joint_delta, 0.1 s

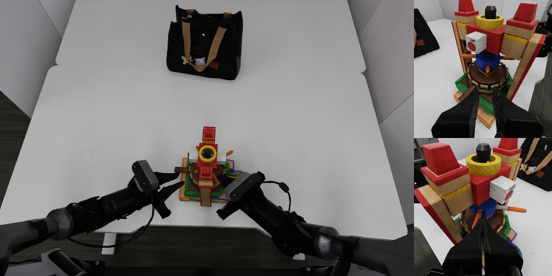R joints 54 82 -19 25 -35 -17, 225 -42 154, 65 63 -43, 70 -72 0, 0. L joints -34 77 -14 33 -40 -15, 222 73 145, 50 -75 -42, -83 -56 0, 19. Camera -3 -9 848, 44 1 -90, 3 -100 0

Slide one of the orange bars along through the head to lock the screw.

L518474525531502482501
